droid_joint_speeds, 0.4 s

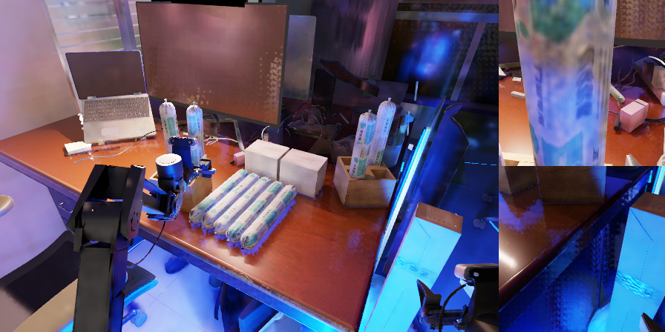R joints 1 1 0 -11 -1 -1, 240 -295 85, 97 4 -25, 4 -100 -1, 88. L joints -2 126 79 48 6 1, 632 267 152, 99 -12 -1, -12 -99 -3, 71. Camera -127 79 588, 85 2 -53, 2 -100 -1

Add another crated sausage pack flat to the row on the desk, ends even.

[0.00, 0.00, 0.00, 0.00, 0.00, 0.00, 0.00, -0.01, 0.12, 0.21, -0.09, -0.01, 0.00, 0.18]
